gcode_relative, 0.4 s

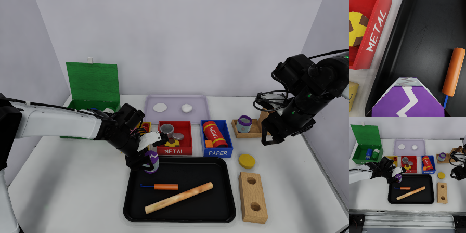R 251 -269 241, 23 12 -97, -46 89 0, 66. L 295 95 70, 15 -48 -87, -95 -30 0, 56. Camera -169 5 677, 75 0 -66, 1 -100 1

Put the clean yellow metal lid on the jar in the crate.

T1 G91 G1 X1.8 Y2.2 Z-0.8 A0.6 B-0.2 C0.8 S69.5
T2 G91 G1 X-1.4 Y-0.5 Z0.7 A0.4 B0.3 C0.0 S14.5
